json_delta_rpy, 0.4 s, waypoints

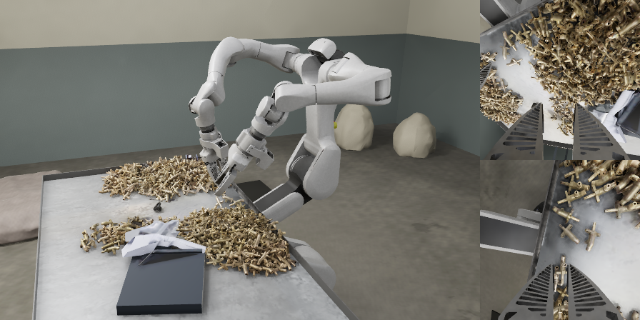R 421 1 62, -24 -6 -97, 94 24 -25, 24. L 517 268 167, 41 -38 -83, 32 91 -25, 56. Camera 963 1684 804, -32 -88 -34, -94 35 0

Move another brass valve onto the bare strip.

{"right": {"position": {"x": -4.5, "y": 3.6, "z": -42.1}, "rotation": {"roll": 0.0, "pitch": 0.0, "yaw": -0.9}, "grip": 0.21}, "left": {"position": {"x": 0.0, "y": 0.3, "z": -0.1}, "grip": 0.47}}
